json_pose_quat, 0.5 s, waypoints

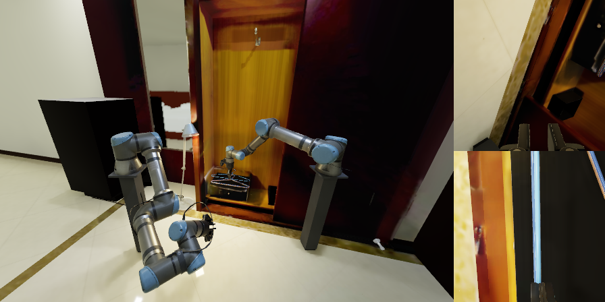R 477 -24 346, 0 0 -100, 96 -28 0, 3. L -234 100 444, 67 -42 -61, 71 15 69, 18. Camera -946 57 1168, 93 -3 -35, -3 -100 2
{"right": {"position": [0.477, -0.024, 0.346], "rotation": [0.001, -0.801, -0.599, 0.001], "gripper": 0.003}, "left": {"position": [-0.234, 0.100, 0.444], "rotation": [0.428, 0.643, 0.626, 0.108], "gripper": 0.018}}

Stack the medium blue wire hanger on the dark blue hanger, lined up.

{"right": {"position": [0.478, -0.025, 0.291], "gripper": 0.000}, "left": {"rotation": [0.428, 0.643, 0.626, 0.107], "gripper": 0.017}}
